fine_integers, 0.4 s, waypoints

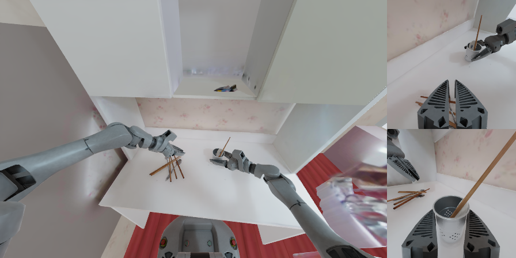R 546 -131 56, 63 68 -37, 73 -68 1, 101. L 520 105 128, 36 -53 -77, -82 -57 1, 18. Base. Camera 55 23 699, 78 1 -63, 0 -100 -1
54648,-13109,5620,-20925,-9186,-14230,10060,51951,10537,12752,23796,-12375,8637,1797,0,0,0

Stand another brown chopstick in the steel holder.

54652,-13091,5626,-20931,-9188,-14214,9544,54357,17156,9906,25493,-13246,5938,1765,0,0,0
